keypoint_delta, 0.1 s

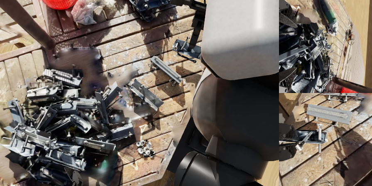R 220 1095 386, -10 88 -47, 30 48 83, 4. L -292 957 -126, -56 58 60, 73 0 69, 92. Camera 1165, 0 99 17, 100 0 0

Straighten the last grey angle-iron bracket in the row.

R508503505481502509484498499
